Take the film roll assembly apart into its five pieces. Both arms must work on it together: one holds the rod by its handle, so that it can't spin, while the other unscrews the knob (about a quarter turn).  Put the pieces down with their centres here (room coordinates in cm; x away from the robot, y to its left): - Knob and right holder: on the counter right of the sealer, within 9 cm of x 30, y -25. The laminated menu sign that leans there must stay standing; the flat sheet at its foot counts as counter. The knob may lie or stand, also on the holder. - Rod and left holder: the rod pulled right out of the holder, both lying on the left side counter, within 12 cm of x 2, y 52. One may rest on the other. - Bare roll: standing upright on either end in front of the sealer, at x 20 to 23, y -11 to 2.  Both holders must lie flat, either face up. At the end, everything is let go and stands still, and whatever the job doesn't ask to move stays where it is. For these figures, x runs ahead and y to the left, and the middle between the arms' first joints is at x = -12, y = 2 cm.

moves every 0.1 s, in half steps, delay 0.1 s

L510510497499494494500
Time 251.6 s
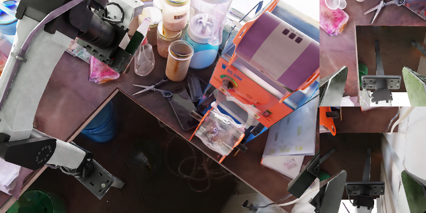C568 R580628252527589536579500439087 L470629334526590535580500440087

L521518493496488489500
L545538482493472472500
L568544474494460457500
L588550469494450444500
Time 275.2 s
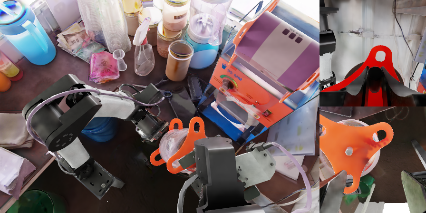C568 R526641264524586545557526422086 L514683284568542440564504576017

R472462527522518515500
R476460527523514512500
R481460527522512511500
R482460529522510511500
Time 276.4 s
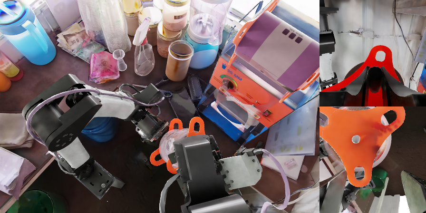C568 R519641265520588543545531416086 L514683284568542440564504576017

R495464524518502504500
R497474520515502503500
R500482516513502502500
R501488511509500500500
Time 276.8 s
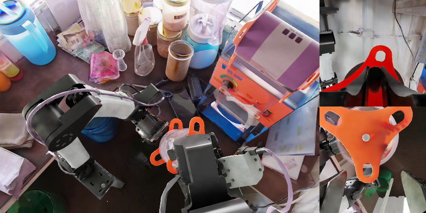C568 R518638267518586548544537418086 L514683284568542440564504576017

R501492506506500499500
R503494501
R502496499
R503498496
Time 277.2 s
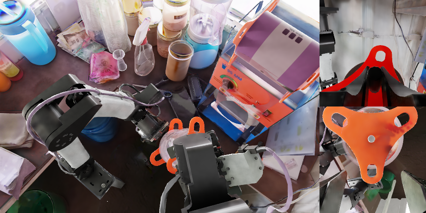C568 R518637269519584550543539419086 L514683284568542440564504576017

hold
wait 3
R496508500
R492514502
R483528507499500503500
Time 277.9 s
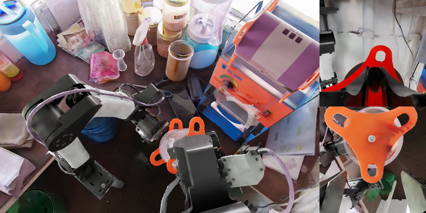C568 R517636268518584552544540420086 L514683284568542440564504576017

R476544511
R470554512
R468552516502504503500
R477540515504504503500
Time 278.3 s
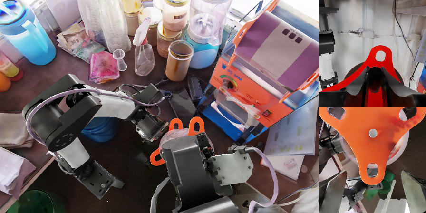C568 R514642269517584551545539420086 L514683284568542440564504576017

R485532515504506503500
R493518513504506503500
R498512508
R501510502498504501460
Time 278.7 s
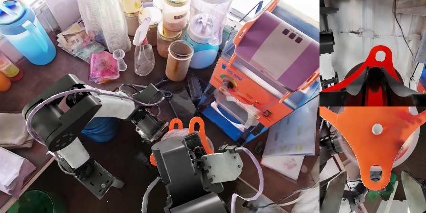C568 R511645271517583553544542420086 L514683284568542440564504576017

R502512499498502501460
R501512497497502499460
R501512497497502499460
R502510499497502499460
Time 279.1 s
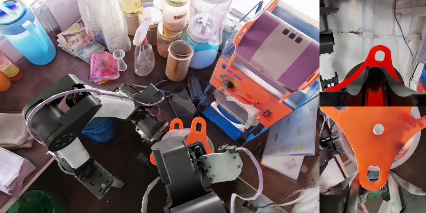C568 R511645271517583553543542420043 L514683284568542440564504577017

R502510499497502499460
R501508497497500499460
R504500495
R506494494 L499496498
